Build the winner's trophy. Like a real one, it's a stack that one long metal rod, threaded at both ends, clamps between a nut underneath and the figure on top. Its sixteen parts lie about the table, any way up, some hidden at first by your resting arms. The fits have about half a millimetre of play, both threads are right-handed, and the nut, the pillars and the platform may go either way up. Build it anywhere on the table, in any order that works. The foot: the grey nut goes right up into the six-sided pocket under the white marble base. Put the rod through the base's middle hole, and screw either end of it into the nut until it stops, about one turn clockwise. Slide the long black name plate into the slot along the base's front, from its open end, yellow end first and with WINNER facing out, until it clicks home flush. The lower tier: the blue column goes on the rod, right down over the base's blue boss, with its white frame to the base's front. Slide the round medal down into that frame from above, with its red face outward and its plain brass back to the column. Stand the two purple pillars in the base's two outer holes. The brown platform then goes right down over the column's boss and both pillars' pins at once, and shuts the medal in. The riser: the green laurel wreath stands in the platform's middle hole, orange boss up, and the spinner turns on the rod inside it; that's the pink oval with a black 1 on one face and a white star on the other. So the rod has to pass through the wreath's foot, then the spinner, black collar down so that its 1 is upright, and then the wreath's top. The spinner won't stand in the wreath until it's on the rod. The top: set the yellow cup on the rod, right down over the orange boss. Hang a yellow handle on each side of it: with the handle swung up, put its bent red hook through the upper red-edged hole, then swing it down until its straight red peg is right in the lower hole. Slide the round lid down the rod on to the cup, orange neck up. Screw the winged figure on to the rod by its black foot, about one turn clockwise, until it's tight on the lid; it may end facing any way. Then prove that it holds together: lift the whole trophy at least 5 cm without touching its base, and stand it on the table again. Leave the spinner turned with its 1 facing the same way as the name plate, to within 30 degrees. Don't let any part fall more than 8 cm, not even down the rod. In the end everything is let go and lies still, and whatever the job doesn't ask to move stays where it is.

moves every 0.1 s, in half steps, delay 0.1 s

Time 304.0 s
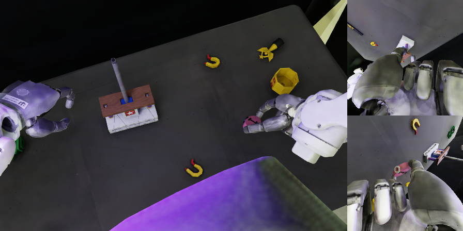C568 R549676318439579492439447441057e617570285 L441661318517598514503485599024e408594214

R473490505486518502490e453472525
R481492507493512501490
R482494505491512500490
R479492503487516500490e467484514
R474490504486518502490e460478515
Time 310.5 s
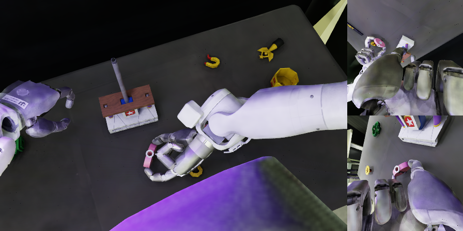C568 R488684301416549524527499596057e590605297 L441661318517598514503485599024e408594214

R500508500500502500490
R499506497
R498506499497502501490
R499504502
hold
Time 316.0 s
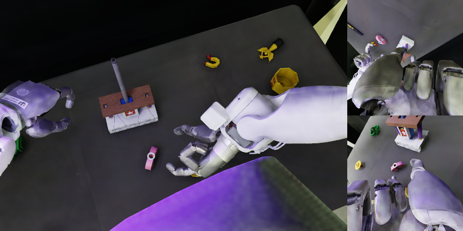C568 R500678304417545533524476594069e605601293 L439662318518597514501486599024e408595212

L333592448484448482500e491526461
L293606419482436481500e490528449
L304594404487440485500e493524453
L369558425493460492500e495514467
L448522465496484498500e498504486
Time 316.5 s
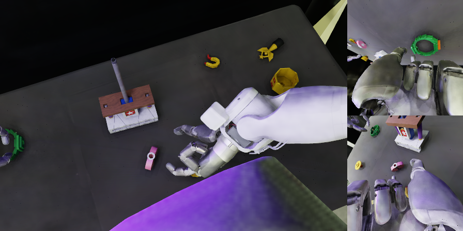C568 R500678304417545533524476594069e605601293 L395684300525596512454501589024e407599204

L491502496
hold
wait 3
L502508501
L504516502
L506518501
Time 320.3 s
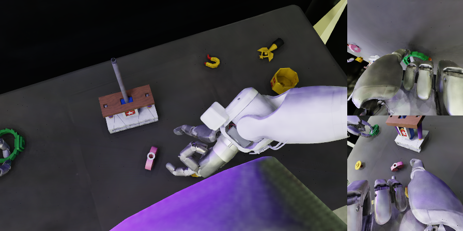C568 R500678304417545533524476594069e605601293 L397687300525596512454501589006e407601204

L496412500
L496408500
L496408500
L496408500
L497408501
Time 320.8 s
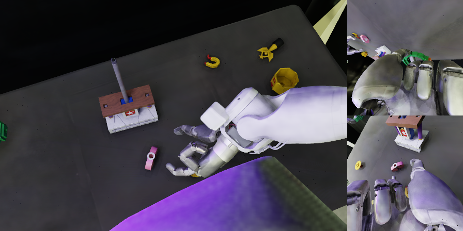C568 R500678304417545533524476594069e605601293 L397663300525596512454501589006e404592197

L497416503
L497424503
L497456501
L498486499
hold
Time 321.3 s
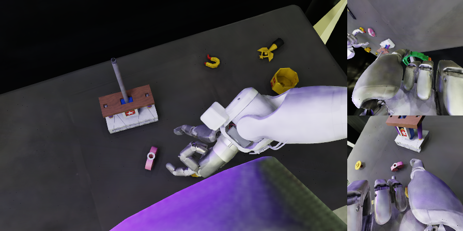C568 R500678304417545533524476594069e605601293 L396651300525596512454501589006e404589194

hold
hold
L524504509499506497497e499502511
L593518523491524491497e504510539
L679530531480548482497e511520573
L742536522473566477497e521528599
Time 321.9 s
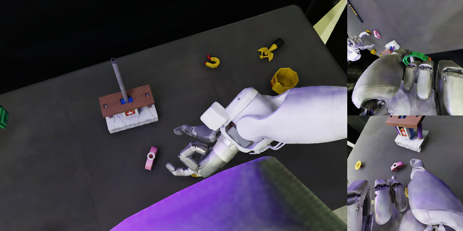C568 R500678304417545533524476594069e605601293 L423656305535594495478514596006e407592204

L771530498470574473497e532534609
L769518469469574473497e544538606
L738504450471566476497e549536595
L681496446477552483497e545530571
L608494461485534489497e531520543
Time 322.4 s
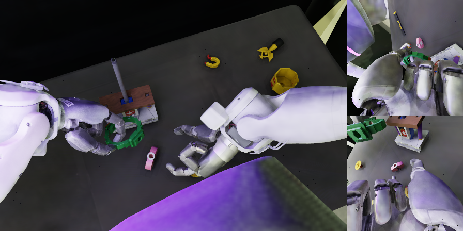C568 R500678304417545533524476594069e605601293 L481658295537579451537536586006e414599224

L540496485495512496497e512508517
L507500499
hold
hold
hold
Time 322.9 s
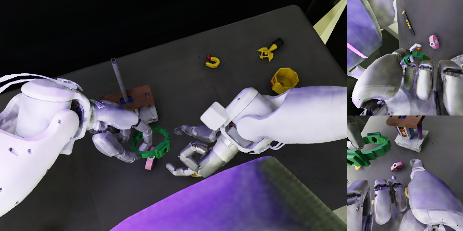C568 R500678304417545533524476594070e605601293 L484658294536578449540536584006e417601228

L502504496
L505508494
L505510494
L504508495
L502508495e500490504
L502508495e498488504
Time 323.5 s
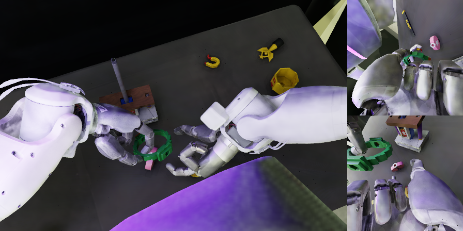C568 R500678304417545533524476594070e605601293 L485660292537578449540536584006e417601228

L503504497
L503504497
L501504498
L501504498
L502506496
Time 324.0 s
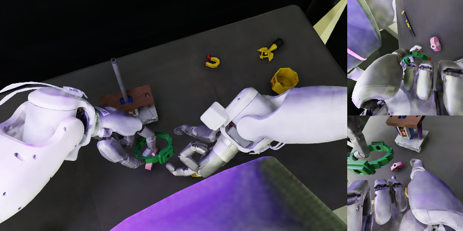C568 R500678304417545533524476594070e605601293 L486661292537578449540536584006e416600228

L502506495
L502506496e500492504
L503506497e500490504
L503504497
L503504497
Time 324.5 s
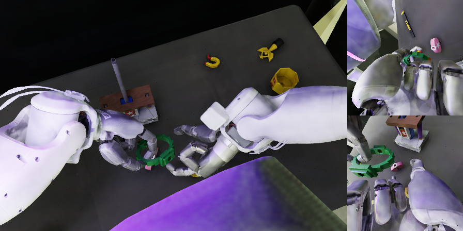C568 R500678304417545533524476594070e605601293 L486663291536578449540536584006e416599228

L502506496
L502504496
hold
hold
hold
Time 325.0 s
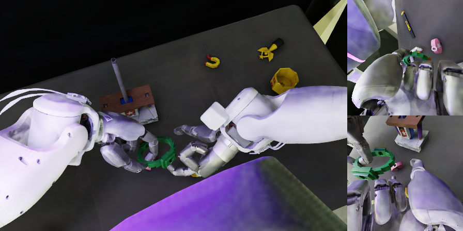C568 R500678304417545533524476594070e605600293 L487664290536578449540536584006e416600228

hold
R501500503504498500500e499496502
R501498512516494503500e496488505
R501496522531488505500e492478507
R502492529545482507500e488468512
R506484529553474509500e488460512
R509476524556466512500e488452512
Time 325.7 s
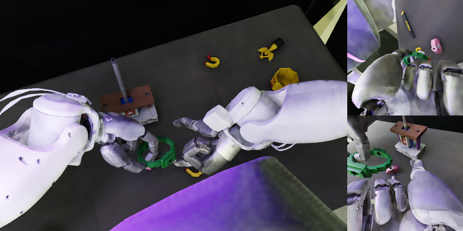C568 R501677309410530533514448584070e603594295 L487664290536578449540536584006e416600228

R513472515555460514500e486448511
R522470501553456513500e488446508
R529470489545452512500e491446505
R536474483538452508500e493450501
R537480482530458507500e494458499
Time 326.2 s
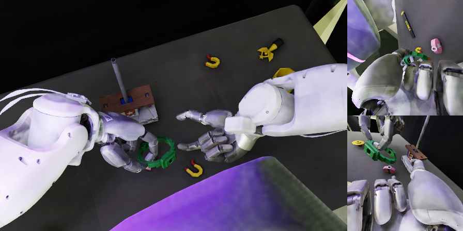C568 R507669309400510502493416554070e600582297 L487664290536578449540536584006e416600228

R532486482520468505500e496466498
R523492488511482501500e499480497
R511496496504492500500e501490498
hold
hold
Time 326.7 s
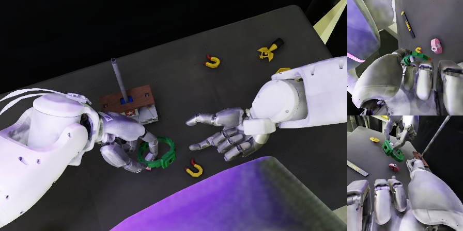C568 R512667307401508487487411544070e599576296 L487664290536578449540536584006e416600228

hold
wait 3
R488502497498502499460
R480502495498502499460
R482502496500502500480
R484502497
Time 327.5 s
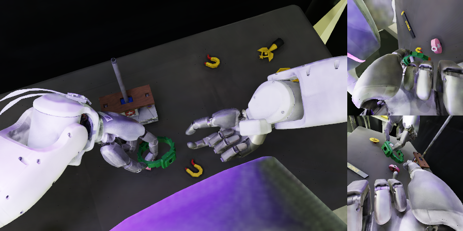C568 R509668306401508488487412545028e597576297 L487664290536578449540536584006e416600228

R483504494498502499500
R484504497e478494505
R487502499498502499500e480492506
R487500499
R488502497500504500500
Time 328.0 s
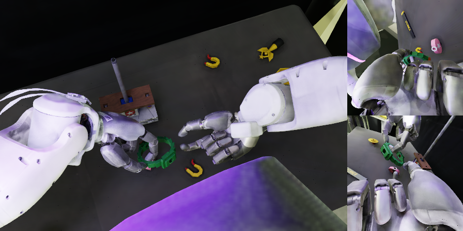C568 R505668305401508489488412546028e594576298 L487664290536578449540536584006e416600228

R490502498
R490502498
R490502498
R494502499
R496502500
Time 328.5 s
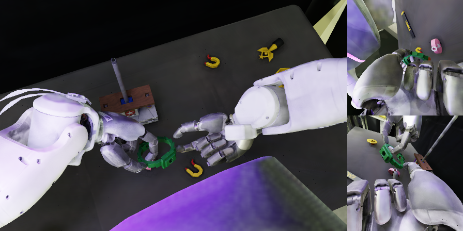C568 R503668304401508490488412546028e592576299 L487664290536578449540536584006e416600228

R493502501
R493502501e483494503
R494502499e483494503
R491500500
R493500501
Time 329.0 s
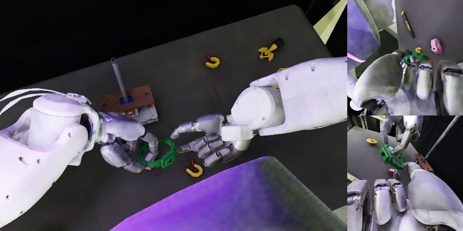C568 R501669304401508490488412546028e589576299 L487664290536578449540536584006e416600228

R494500499
R494502499
R493502501
R493502501
R494502499
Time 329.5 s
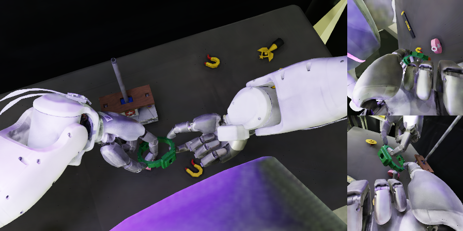C568 R499669304401508490488412546028e588576300 L487664290536578449540536584006e416600228

hold
R499500502498502499473
R499500502498502499473
R500500500500500500493
R500500500500500500493
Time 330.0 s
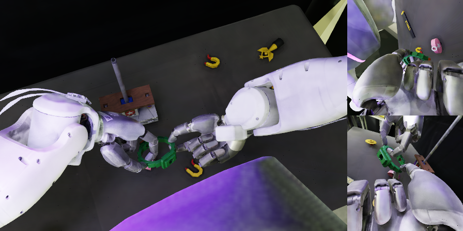C568 R499669304401509491488412547009e588576300 L487664290537578450540536584006e416600228

R500500500500500500493
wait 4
L500500500500500500516
L500500500500500500516
L500500500500500500513
hold
hold
hold
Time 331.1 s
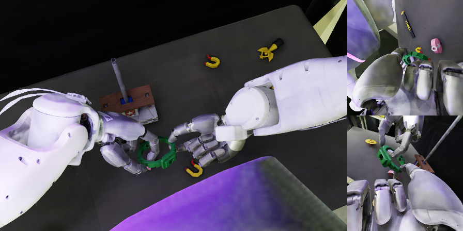C568 R499669304401508491488412546009e588577300 L487663290537578449540536584017e416599228

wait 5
R501504498504502500493 L496490505500500496500
R501510498508502501493 L494478508501500492500
R500512496510502502493 L493474510504500491500
R501510494510502502493 L493472510504500491500
R500506496 L495484506
R500504500508500501493 L493484506500496496500
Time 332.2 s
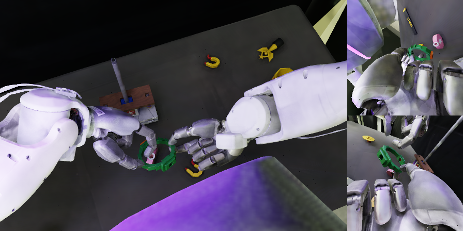C568 R499671303401507493490409539009e588578300 L485658292542576451542532585017e415598226

R500504500513502501493 L489478506500494491500
R498504499513502501493 L485476509501494489500
R497504501514500502493 L485476509499494488500
R500506500514500504493 L487476509499492488500
R501504498510500502493 L490482507499494493500
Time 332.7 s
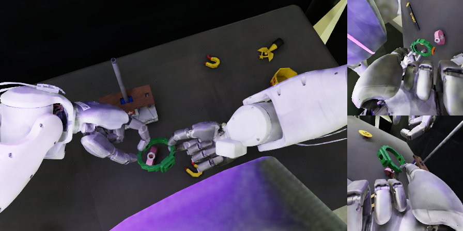C568 R499672304400506495493404528009e587578300 L482652294552572453539529587017e413598224

R498502504516500503493 L483492503493490492500
R496500509526502505493 L475496502487482490500
R498500505523500504493 L476500500489482491500
R498500505524500504493 L476500500489482491500
R496498509528500506493 L474502499484480491500
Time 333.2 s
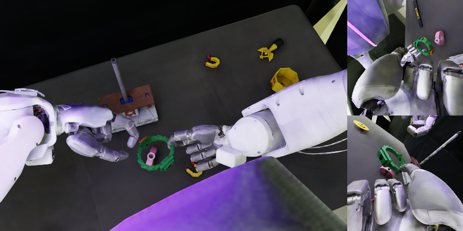C568 R498672305400503497497400509009e586579300 L477651294563563455530534589017e412599220

R498500505522500505493 L478502499488484492500
R495498506524500504493 L478502499488484492500
R494496508529500504493 L473502501484480491500
R496496505522500505493 L478502501488482492500
R491490505515500505493 L485502500490486493505
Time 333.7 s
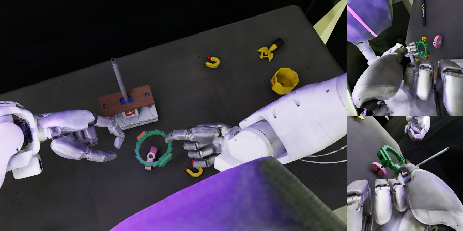C568 R497671308400498497502401485009e585581301 L470652294576551459518544588018e410600215

R486482507517498506493e512510499 L487504500490488493505
R483478508519496506493e517512497 L485504500489488495500
R487480509517498506493 L487502500489488495500
R491488505510500502493 L491502500495492496500
R490486502508498501493 L493504501493490497500
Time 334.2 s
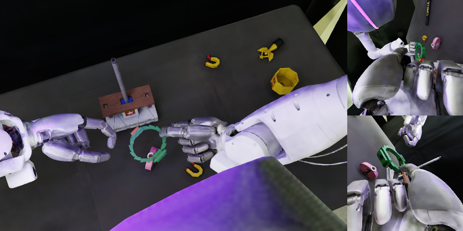C568 R493667309400495495506404473009e587583300 L467652294581545463512550586020e409600213

R485480504509496504493e519510498 L492506503485486493500
R483476503509496504493e524514496 L489508504484484493500
R496490505 L489512504481480494500e497494497
L491514505477478492500e497494497
L492514507476478491500
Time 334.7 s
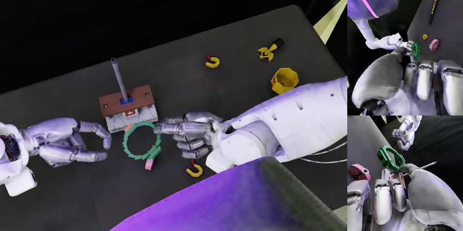C568 R491663310401493492509406468009e590584300 L465655295589533470502563578020e409601212

Re520516496 L492516507474476490500
Re522518495 L490516507476476491500
L490516507476476491500
L490516507476478491500
L491514505477480492500
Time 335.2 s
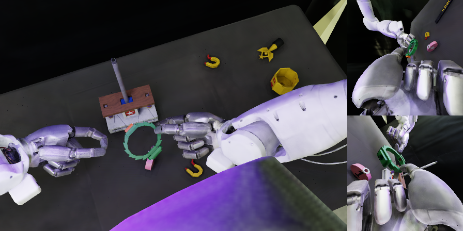C568 R491663310401493492509406468009e592586299 L463659298597519486493581558020e409601210

Re520518494 L496508505485486493500
Re520520494 L497508503487488494500
L494510504485484495500
L494512504485484495500
L497506501491492496500
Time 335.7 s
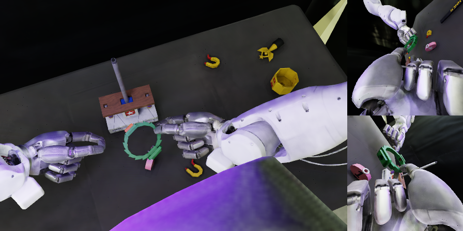C568 R491663310401493492509406468009e594588299 L462661299599513496491588547020e409602210

L501506503491494496500
Re516516494 L502506505488490497500
Re516516494 L503508503488488497500
L501508503491490496500
L499506502493494497500
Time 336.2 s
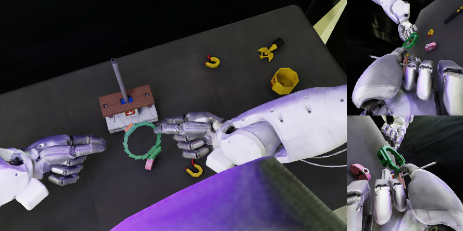C568 R491663310401493492509406468009e595589298 L462663299600509503490592538020e409602210

L504502502495496498500e499488508
L506502501e499486508
L507498503500498500500
L505500502498496499500
Re511512496 L505502502
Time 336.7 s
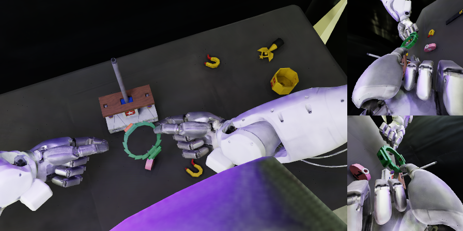C568 R491663310401493492509406468009e596590298 L463664299600508506491593535020e409601210

Re511512494 L505502502498498499500
L508502501496498498500
L508502501
L506502501498498499500e500488509
Le499488508
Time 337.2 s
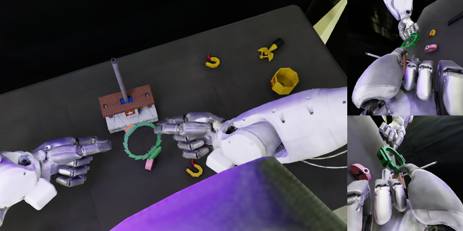C568 R491663310401493492509406468009e597591298 L465665299599507507491594532021e409601211

L498496504
L499498502
hold
L508500501501500503500
L514498502
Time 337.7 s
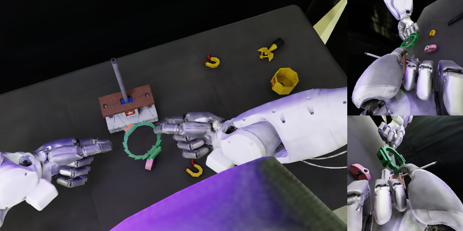C568 R491663310401493492509406468009e597591298 L466664300599508507490594533021e409600212

L514498502501500503500
L508500501
L508500501501502503500
L510500502
L512500503501500503500
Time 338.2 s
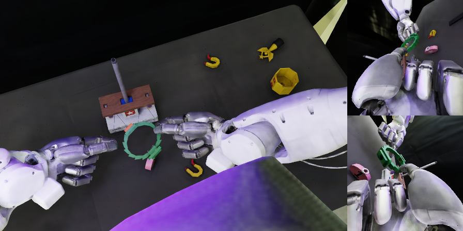C568 R491663310401493492509406468009e597591298 L469664300599510507488594533021e409599213

L511500501
L508498501502500501500e501488507
L506500501e500488509
L506498501
L506500501
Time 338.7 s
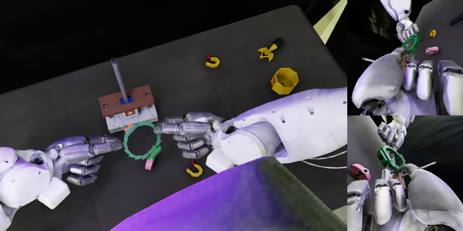C568 R491663310401493492509406468009e597591298 L471664300599511507488593534021e409598214

L508500501
L508500501
L508500501
L506502501
L506502501
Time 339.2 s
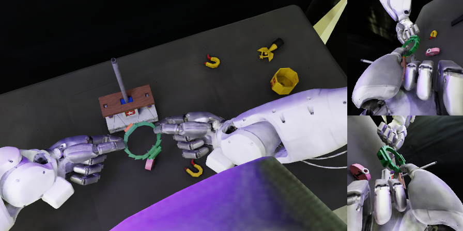C568 R491663310401493492509406468009e597591298 L473664301599511507488593534021e409598214

L506500501
L506500501
L506502501
L504502500500500500478
L503500499500500500478
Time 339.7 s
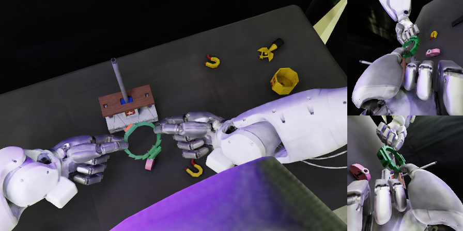C568 R491663310401493492509406468009e597591298 L474665301599511507487593534011e409598215

L500500500500500500492
L500500500500500500492
L500500500500500500492
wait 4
R498500499500500500517
R498500499500500500517
R500500500500500500512
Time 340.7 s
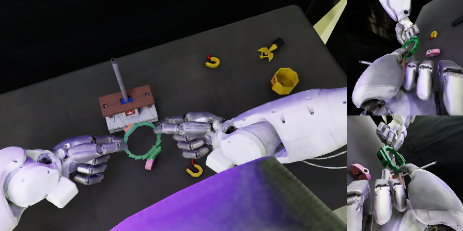C568 R491663310401493492509406468020e597591297 L474665301599511507487593534011e409598215

hold
hold
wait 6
R511502501 L492502494499500502492
R524502500503498499500 L482506487498500504492
R529502500505496498500 L476508485497500503492
